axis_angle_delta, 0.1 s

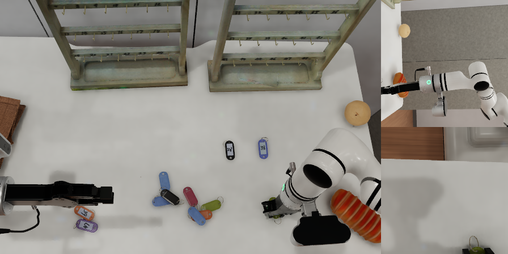R 263 -234 20, -10 0 -99, -4 100 0, 20. L 255 107 308, 0 -99 -10, 0 -10 99, 36. Camera 151 3 866, 36 -5 -93, -2 -100 4

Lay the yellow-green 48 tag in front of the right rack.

right position: 0.2 0.0 2.8; gripper: 1.4
left position: 0.0 0.0 0.0; gripper: 3.6
